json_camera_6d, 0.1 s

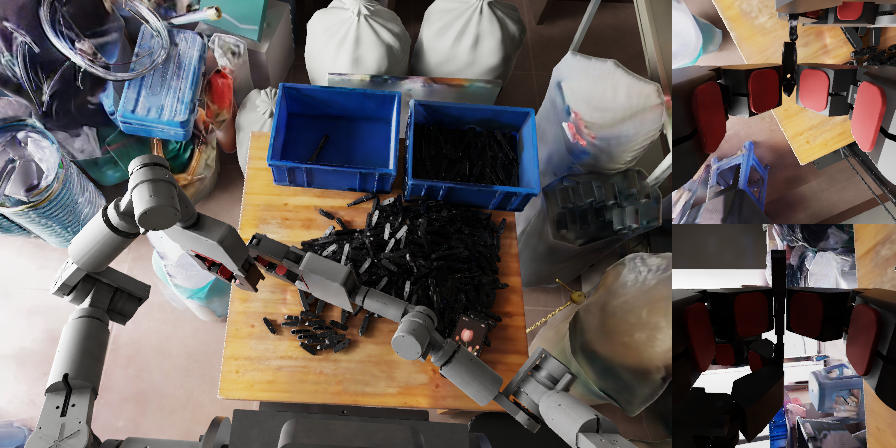R -213 61 1251, -89 -32 33, 15 47 87, 2. L -232 130 1219, 16 48 86, 86 36 -36, 2. Camera 1291, 0 -41 -91
{"right": {"position": [-0.213, 0.061, 1.251], "rotation": [0.437, -0.819, 0.371, 0.154, 0.475, 0.866], "gripper": 0.002}, "left": {"position": [-0.232, 0.130, 1.219], "rotation": [0.484, -0.798, 0.359, 0.861, 0.361, -0.358], "gripper": 0.002}}

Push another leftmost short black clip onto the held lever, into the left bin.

{"right": {"position": [-0.216, 0.063, 1.248], "rotation": [0.439, -0.818, 0.371, 0.147, 0.473, 0.869], "gripper": 0.000}, "left": {"position": [-0.231, 0.130, 1.221], "rotation": [0.489, -0.796, 0.356, 0.858, 0.366, -0.359], "gripper": 0.000}}
